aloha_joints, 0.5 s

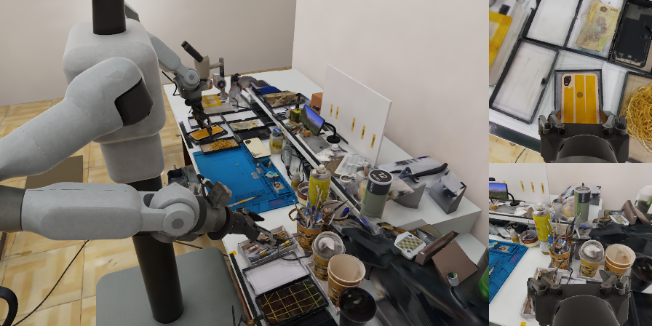R joints 43 -62 -106 137 40 -20 -17, 291 -347 208, 78 19 -60, 25 -97 2, 89. L joints -36 -2 113 -97 -113 25 -24, 318 516 24, 25 8 -97, 31 -95 0, 77. Camera 21 -927 852, 26 78 -57, 95 -32 -1
[-0.636, -0.029, 1.969, -1.702, -1.971, 0.428, -0.415, 0.86, 0.747, -1.079, -1.846, 2.389, 0.701, -0.343, -0.301, 1.00]

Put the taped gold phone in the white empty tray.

[-0.611, -0.059, 1.988, -1.679, -1.980, 0.388, -0.391, 0.99, 0.747, -1.079, -1.846, 2.389, 0.701, -0.343, -0.301, 1.00]
